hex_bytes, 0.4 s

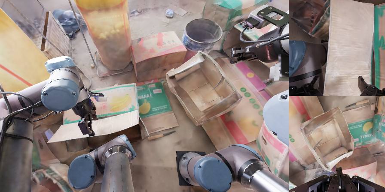R 311 325 293, -1 88 48, -100 -2 2, 0. L -242 553 103, 9 87 -48, -17 48 86, 88. Camera 941, -2 90 43, 100 2 0

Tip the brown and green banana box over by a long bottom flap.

800800800800800800FF97CF8037F58217F4807760
